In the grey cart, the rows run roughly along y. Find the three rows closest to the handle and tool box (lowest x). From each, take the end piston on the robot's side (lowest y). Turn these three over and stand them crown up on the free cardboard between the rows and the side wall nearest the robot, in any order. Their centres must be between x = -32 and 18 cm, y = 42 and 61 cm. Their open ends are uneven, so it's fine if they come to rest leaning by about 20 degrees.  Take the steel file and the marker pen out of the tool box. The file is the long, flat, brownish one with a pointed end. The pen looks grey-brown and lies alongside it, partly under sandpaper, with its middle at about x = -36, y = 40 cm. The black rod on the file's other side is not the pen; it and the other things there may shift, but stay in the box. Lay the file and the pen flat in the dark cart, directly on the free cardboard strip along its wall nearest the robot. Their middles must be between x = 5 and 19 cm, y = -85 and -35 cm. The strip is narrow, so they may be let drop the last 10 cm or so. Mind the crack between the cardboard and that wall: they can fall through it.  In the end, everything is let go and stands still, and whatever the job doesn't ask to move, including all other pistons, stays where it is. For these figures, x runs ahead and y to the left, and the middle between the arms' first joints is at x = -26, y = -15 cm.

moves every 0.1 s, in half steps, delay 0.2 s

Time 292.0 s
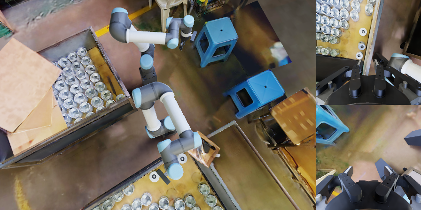C576 R554834466498600498463498407085 L528798227493600500427495568033

L731502578484418507500
L723504599485418505500
L699514606486424503500
L675524607486430503500
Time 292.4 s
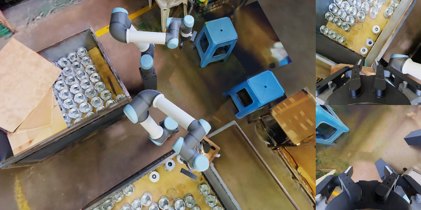C576 R554834466498600498463498407085 L553798232492599492410496543033

L624544583490448503500
L581560557493466502500
L543552532497480501500
L521540517497490501500
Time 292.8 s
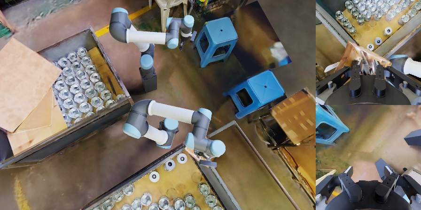C576 R554834466498600498463498407085 L575800244494599484401497516033

L509524506
L504514501
L500508500
L500506500
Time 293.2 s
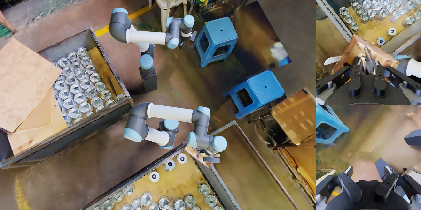C576 R554834466498600498463498407085 L579805247495598483401496510033

L500504500
hold
hold
hold
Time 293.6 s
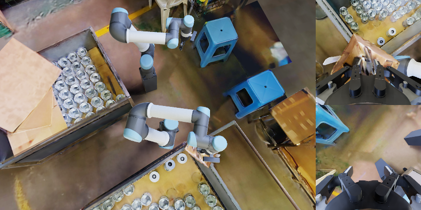C576 R554834466498600498463498407085 L579806247495598483401496509033

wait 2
L501522498496502500500
L501544498491504501500
L501572496485506500500
L501592496480506501500
L500598494480506501500
L500600494480506503500
